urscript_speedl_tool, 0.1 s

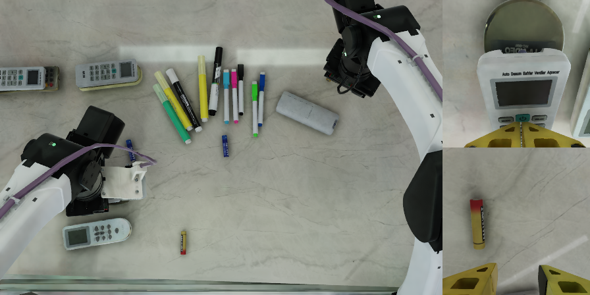R 235 793 290, 14 99 9, 84 -7 -54, 27. L -250 789 77, -20 98 -4, 11 -2 -99, 0. Camera 847, -1 98 20, 100 1 0

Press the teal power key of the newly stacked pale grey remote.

speedl(in_tool([0.026, -0.036, 0.008, 0.14, 0.11, 0.01]), a=5) # right
rq_move(179) # right
speedl(in_tool([0.000, 0.000, 0.000, 0.00, 0.00, 0.00]), a=5) # left
rq_move(255) # left
